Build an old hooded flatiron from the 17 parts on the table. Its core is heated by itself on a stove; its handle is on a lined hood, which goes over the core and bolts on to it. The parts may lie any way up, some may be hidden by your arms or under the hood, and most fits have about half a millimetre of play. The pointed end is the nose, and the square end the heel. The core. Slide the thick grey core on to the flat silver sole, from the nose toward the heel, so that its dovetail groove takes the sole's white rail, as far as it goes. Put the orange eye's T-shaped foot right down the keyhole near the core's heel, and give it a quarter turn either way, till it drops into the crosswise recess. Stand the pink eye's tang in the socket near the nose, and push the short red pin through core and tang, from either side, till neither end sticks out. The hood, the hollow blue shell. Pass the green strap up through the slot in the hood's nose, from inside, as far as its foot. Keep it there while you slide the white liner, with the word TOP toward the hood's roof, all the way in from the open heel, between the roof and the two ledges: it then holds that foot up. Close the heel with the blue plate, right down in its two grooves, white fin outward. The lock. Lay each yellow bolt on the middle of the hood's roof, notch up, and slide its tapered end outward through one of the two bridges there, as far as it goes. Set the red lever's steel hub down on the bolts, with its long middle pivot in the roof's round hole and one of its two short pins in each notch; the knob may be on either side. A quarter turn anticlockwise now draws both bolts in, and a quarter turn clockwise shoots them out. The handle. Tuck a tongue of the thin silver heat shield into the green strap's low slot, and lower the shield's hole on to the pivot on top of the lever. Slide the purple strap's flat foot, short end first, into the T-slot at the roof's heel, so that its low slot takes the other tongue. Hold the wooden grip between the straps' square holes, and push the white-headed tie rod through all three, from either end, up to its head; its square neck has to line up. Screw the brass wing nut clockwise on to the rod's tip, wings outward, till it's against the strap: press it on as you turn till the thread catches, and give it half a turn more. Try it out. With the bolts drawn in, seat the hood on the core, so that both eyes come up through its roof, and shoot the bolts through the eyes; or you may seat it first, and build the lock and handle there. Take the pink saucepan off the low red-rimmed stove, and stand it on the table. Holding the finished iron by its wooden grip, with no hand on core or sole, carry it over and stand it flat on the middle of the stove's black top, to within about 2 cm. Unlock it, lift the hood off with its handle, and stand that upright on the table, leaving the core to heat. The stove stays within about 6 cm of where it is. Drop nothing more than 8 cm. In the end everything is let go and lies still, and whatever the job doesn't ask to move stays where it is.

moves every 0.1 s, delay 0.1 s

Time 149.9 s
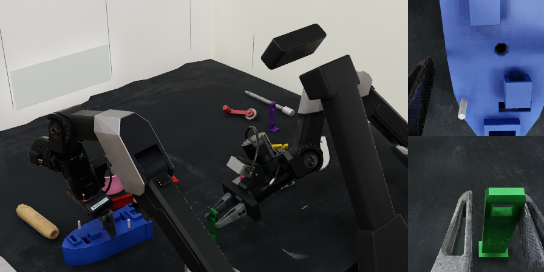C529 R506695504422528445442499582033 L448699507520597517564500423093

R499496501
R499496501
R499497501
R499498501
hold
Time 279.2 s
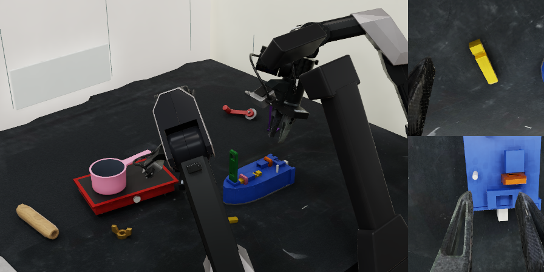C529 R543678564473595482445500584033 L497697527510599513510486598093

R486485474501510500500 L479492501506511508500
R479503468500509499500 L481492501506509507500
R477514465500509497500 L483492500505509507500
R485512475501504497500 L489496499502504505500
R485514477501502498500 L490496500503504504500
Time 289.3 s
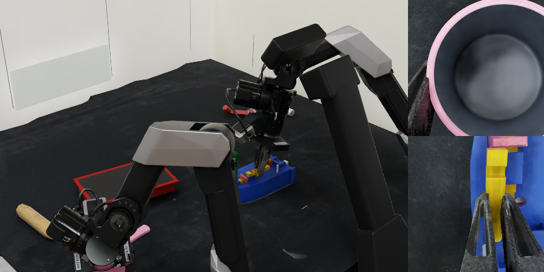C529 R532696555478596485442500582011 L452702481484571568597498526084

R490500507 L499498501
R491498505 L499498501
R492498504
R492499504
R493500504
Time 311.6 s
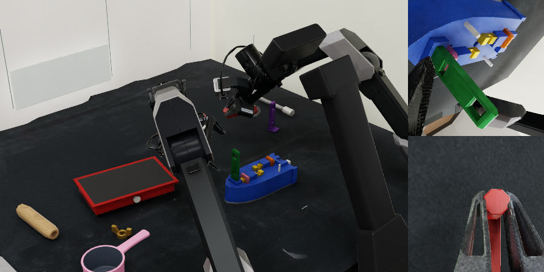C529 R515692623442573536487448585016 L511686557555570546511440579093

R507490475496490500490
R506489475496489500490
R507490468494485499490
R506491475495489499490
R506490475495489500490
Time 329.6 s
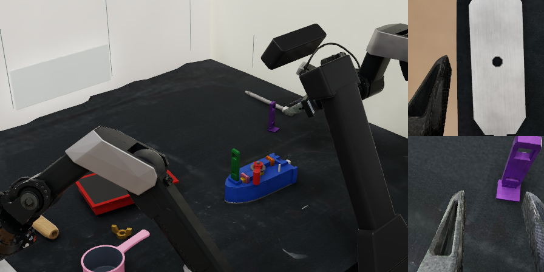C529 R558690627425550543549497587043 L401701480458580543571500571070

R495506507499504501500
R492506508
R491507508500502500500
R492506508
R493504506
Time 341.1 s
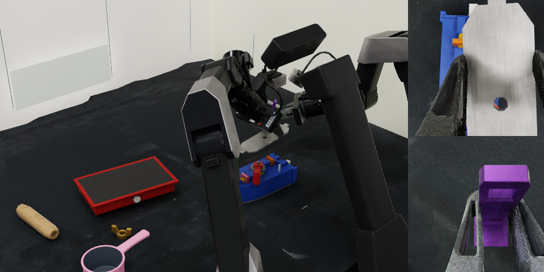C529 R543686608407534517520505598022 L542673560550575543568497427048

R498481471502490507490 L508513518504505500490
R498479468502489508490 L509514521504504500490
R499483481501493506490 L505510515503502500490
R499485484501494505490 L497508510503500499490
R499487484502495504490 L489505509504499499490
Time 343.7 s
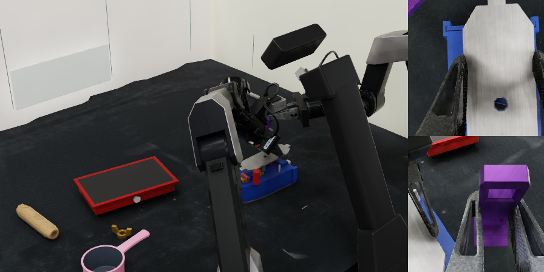C529 R541675587402518493494503600022 L543690569554573542562499422048

hold
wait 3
L499500499
L498499499501500500490
L497499498502500499490
L497500498
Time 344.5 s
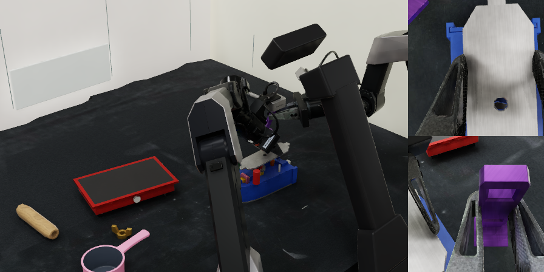C529 R541675587402518493494503600022 L542689569554572544563500422048

L496501498
L498501498
L498501498
L498501498
L499500499
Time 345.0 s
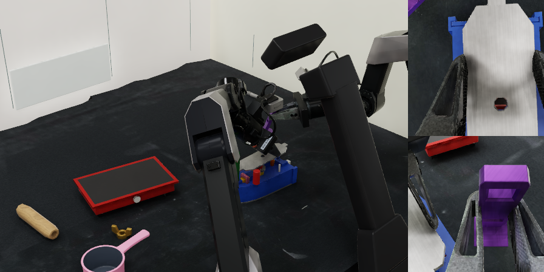C529 R541675587402518493494503600022 L541690569554572544563500422048

hold
hold
hold
L500501499
hold
L500501499
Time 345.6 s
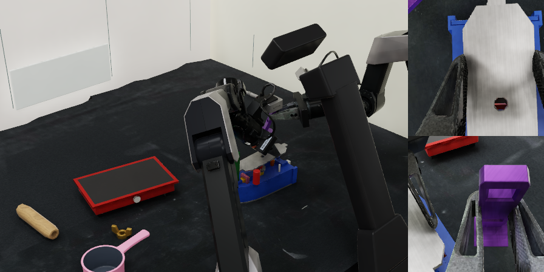C529 R541675587402518493494503600022 L541690568554572544563500422048

L500501499
hold
hold
hold
hold
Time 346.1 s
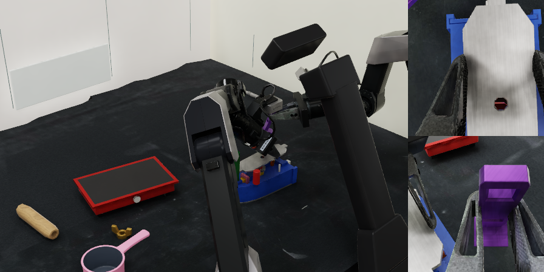C529 R541675587402518493494503600022 L541690568554572544563500422048

L499501499
L498501498
L497501498
L497500498
L497500498
L497500497
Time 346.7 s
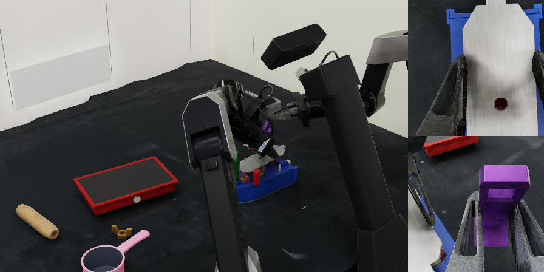C529 R541675587402518493494503600022 L540691567554572544563500422048

L496500497
L497500497
L498500499
hold
hold
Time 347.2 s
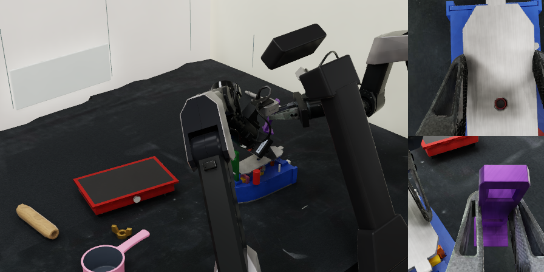C529 R541675587402518493494503600022 L539691566554572544563500422048

hold
L501501500500500501490
L502502500499500502490
L502503500498500503490
L502505500497500503490
L503504501497500503490
L503505500497500503490
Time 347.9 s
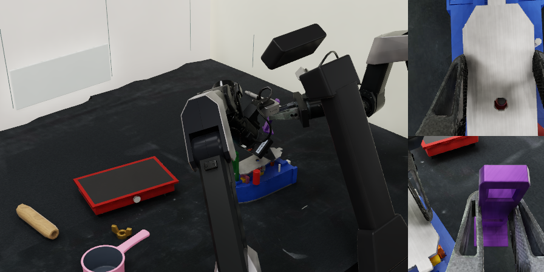C529 R541675587402518493494503600022 L538692566551575542563501422048

L503505501498500503490
L502505500498500502490
L502504500498500502490
L502503501498500502490
L502503500
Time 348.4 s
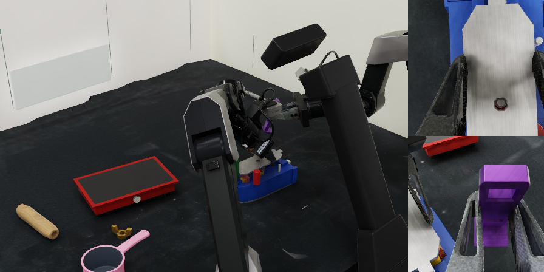C529 R541675587402518493494503600022 L538693566549578540563501422048

L501503500
L502502500
L501502500
hold
L501501500499500500514
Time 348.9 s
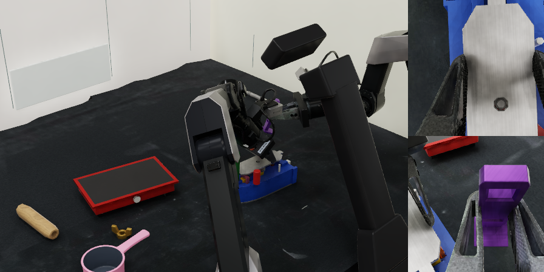C529 R541675587402518493494503600022 L538693566548578540563501422048

L501501500499500500513
L501501500500501500509
L500502500
hold
hold
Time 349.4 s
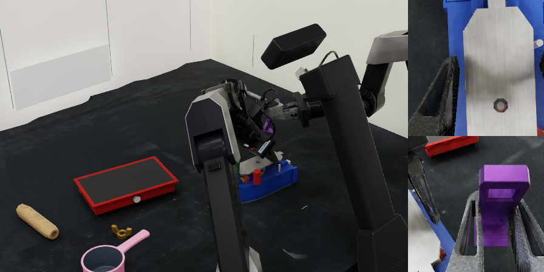C529 R541675587402518493494503600022 L539693567548578539563501422059

hold
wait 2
R503502499502496498490 L500485499
R507505498503492495490 L501470497501500500500
R505502501502495496490 L501473500503500500500
R506500500503493497490 L498475495509504497520
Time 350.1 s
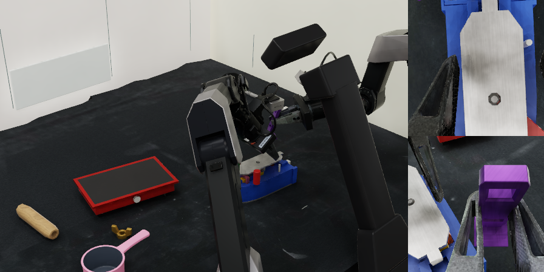C529 R543678585404524486486503599022 L540686566549578539562501421059

R510504495504487495490 L494476488514508495520
R512506496504486493490 L489475481516508494511
R512504496504486493490 L487474479517508494500
R511504496504486493490 L489480477516508494500
R511505496504486492490 L490485477516508494500
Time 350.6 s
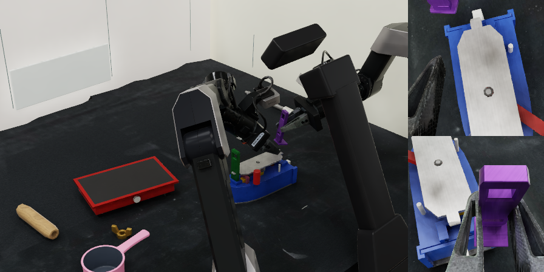C529 R548682580414536463460498592022 L538678559564560547548516414079

R511507496504486492490 L490488477516509494500
R510508496503486492490 L491489477515509494500
R504513494501489493490 L492492480514507495500
R498517493500493495490 L493496483511506496500
R496518492501495496490 L494498486509505497500
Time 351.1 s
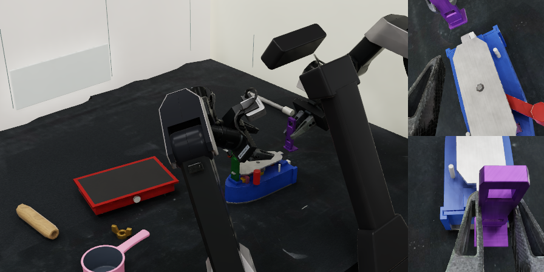C529 R552686577428548449441497581022 L535674550577541549537533413079

R498513494500496497490 L496499491506502498500
R499505497 L497501492505502498500
R499502500 L497503491505503498500
L496505492504502498500
L497504493504502498500
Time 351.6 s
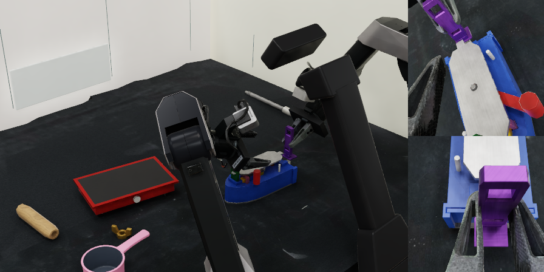C529 R552689575431550447439499579022 L533676546582533548534540415079

L498503493504503498500
L498504493504503498500
L498504494503502498500
L498503497
L499501499
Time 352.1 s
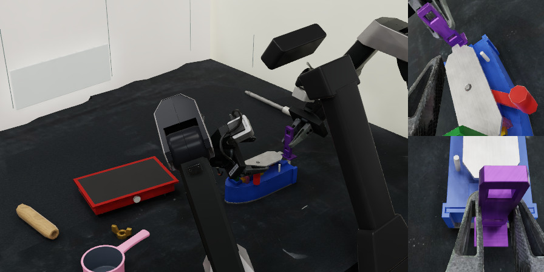C529 R552689575431550447439499579022 L532677544584527546531544416079

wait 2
R499499499
R498499498
R497500498
R497502498500501500490
R498502498
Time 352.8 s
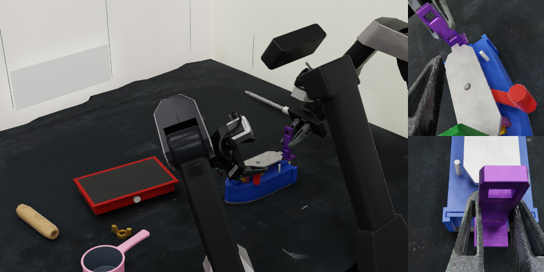C529 R550689575431549447438499579022 L532677544584527546532544416079

R499502497
R499502498
R500501499
R500501499
hold
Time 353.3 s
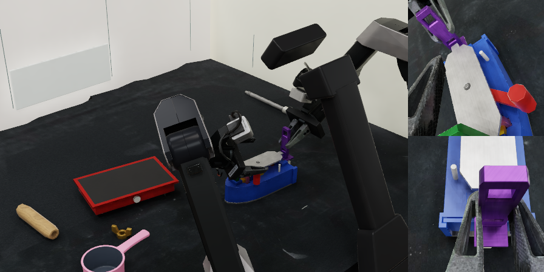C529 R549689574431549447439498579022 L532677544584527546532544416079

hold
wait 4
R501501501
R501502501
R501502501
R501502501
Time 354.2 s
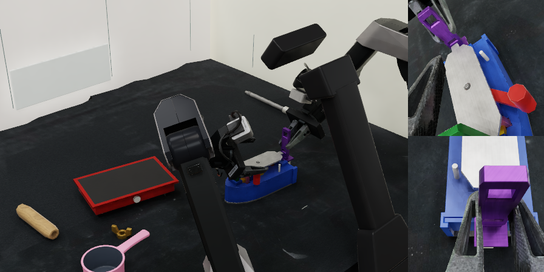C529 R550690574431550447439499579022 L532677544584527546532544416079

hold
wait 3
R499500499
R498500498
R498500497
R498499497
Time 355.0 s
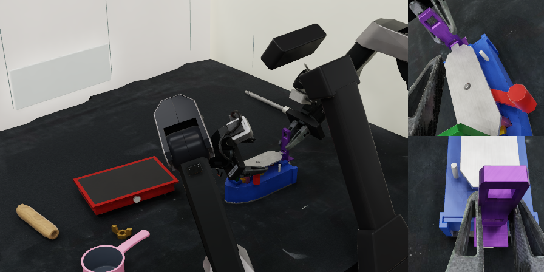C529 R549690574431549448439499579022 L532677544584527546532544416079

R497500497
R497500497
R496500496
R496500495
R500500500
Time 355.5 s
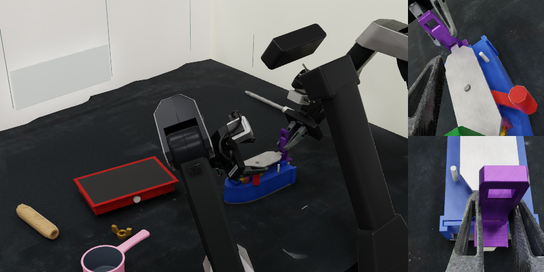C529 R548690573430550448440499580022 L532677544584527546532544416079

R500500500500500500490
hold
hold
hold
hold
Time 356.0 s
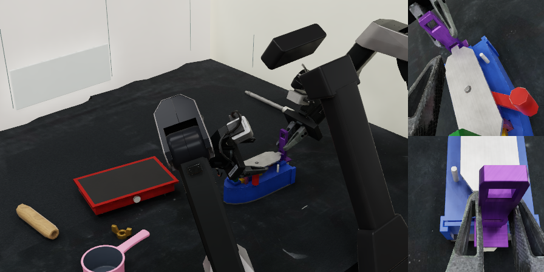C529 R548690573431550448439499580022 L532677544584527546532544416079

R500500501500499501490
R500499501499498501490
R499500499
R498501497
R497501497
R497500497
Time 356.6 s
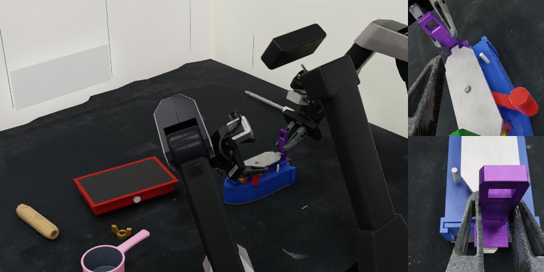C529 R548690573431549447439499579022 L532677544584527546532544416079

R497500497
R497500497
R497500497
R497500497
R497500497
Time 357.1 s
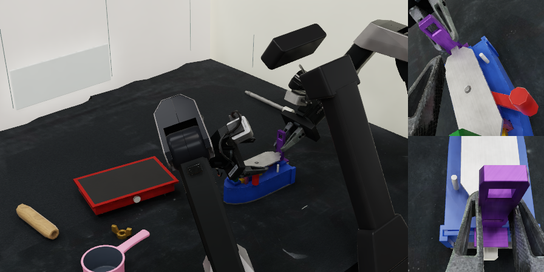C529 R546690572431549447439499579022 L532677544584527546532544416079

R496500497
R497500498
hold
hold
hold
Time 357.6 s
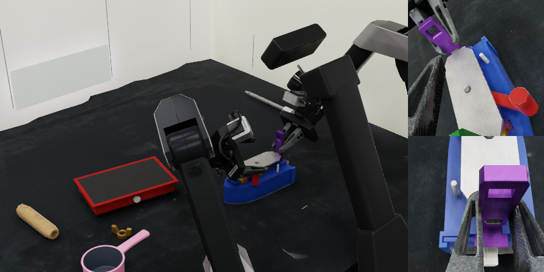C529 R545690571431549447439499579022 L532677544584527546532544416079

R500500499500499500514
R500500499500500500514
R500500500500500500510
hold
hold
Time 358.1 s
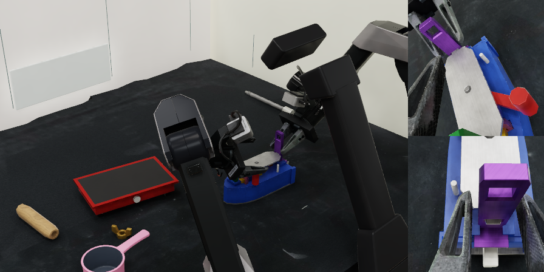C529 R545691571431549446438499579034 L532677544584527546532544416079

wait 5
R509494509 L493493488
R517488518499501499500 L486487477
R513487519500503499500 L486485480
R506492516497508495509 L480488486500493500500
R505497514493511490509 L473495488498488498500
R504500516492513488505 L467500489496484497475
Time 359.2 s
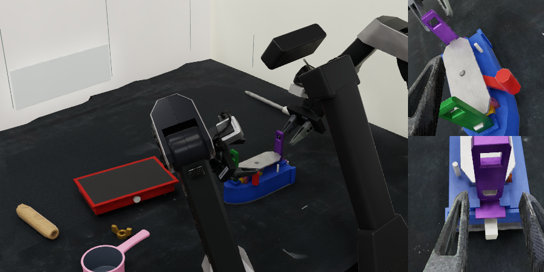C529 R551687577431551448445510583042 L523674536581527552539541417079

R502501516491513488500 L466501492496483497475
R502501516491513489500 L465503493496482497486
R502502517492513488500 L465505493496482497500
R502503516492513488500 L465505492495482498500
R502502516491514489500 L465506493495482497500
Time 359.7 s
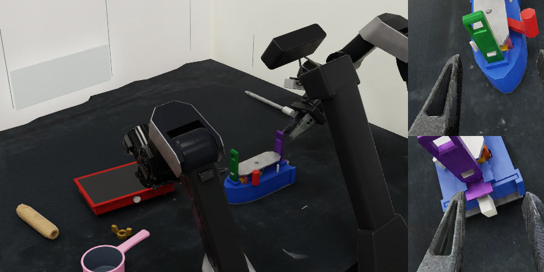C529 R552688583431556454467532589043 L507677534565528570563531429055

R503502516491514489500 L464505494495482498500
R502502516491514489500 L465507493495482498500
R502503516491514490500 L464506494495482497500
R502503516492514490500 L464507493495482497500
R503503516491515490500 L464508494494482498500
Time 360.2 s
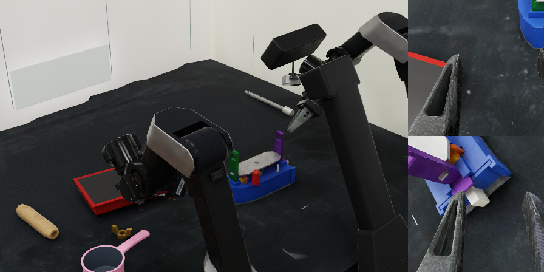C529 R554689590432562461497552586043 L488680531543532585584520450055

R502502516491515490500 L464509494494482497500
R503503517491515490500 L464507494495482497500
R502503517492514491500 L464509494494482497500
R502503516492515491500 L464509494494482497500
R502503516491515491500 L463509495494482497500
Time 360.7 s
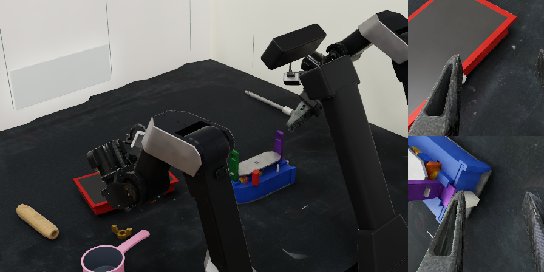C529 R555690598433567468532564570043 L469684528514540590598510481055

R503502516491515492500 L462509495494482496500
R503503517491516492500 L462508495494482496500
R503503516492516492500 L462509494494482497500
R502503516492516492500 L463509494494482496500
R502503516492516492500 L463509494494482496500
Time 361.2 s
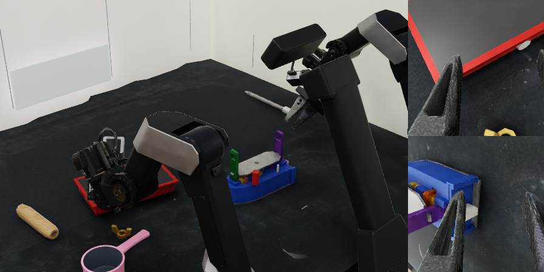C529 R557691605435572475558568545043 L450688525488550586599502513055

R503503516492516493500 L462508495494482497500
R503503516491516493500 L463508495494482497500
R503503516491517493500 L463509495495482496500
R503503517492517493500 L462509494495482496500
R503503516493517494500 L462510494494482496500
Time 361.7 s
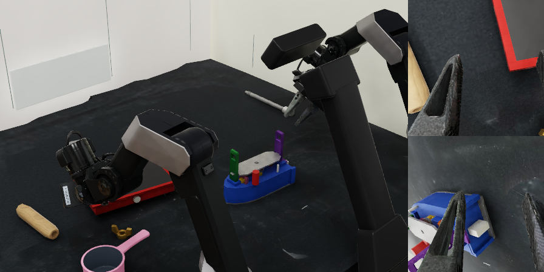C529 R559692612438576482575565514043 L432691522465559573590499544054

R503502516492517494500 L463510494494483496500
R503502516492517495500 L463510495494483496500
R502503517492517495500 L464510496494482496500
R503503516493517495500 L466511498494483496500
R503503515493516495500 L469517505496489497500
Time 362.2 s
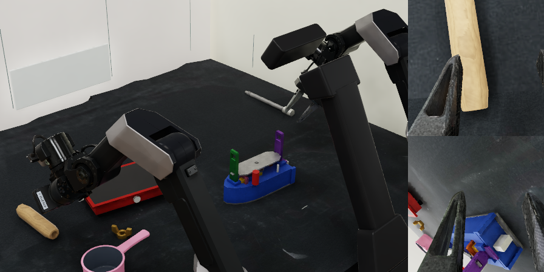C529 R560692619440579489580557480043 L415695519449569552572499570054

R503502514494514496500 L470523510498494498500
R502502511495511497500 L477525509498496498500
R502503512495513497500 L488518504498498498500
R503503514493516496500 L496508502
R503503516493517496500 L499502502
